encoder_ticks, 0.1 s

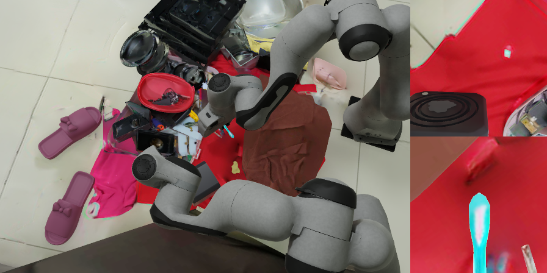R joints -2 32 23 -125 -7 148 -76, 491 -36 57, -14 10 -98, 57 82 0, 13. L joints 26 25 -27 -113 4 130 -11, 590 237 169, -11 -14 -98, 81 -59 0, 76. Camera 401 431 1376, 10 -29 -95, -94 -33 0
2024,2407,2308,626,1968,3737,1187,13,2348,2338,1739,763,2097,3522,1922,76

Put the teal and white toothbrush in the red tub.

1993,2404,2333,708,2027,3652,1182,0,2348,2338,1739,763,2097,3522,1922,78
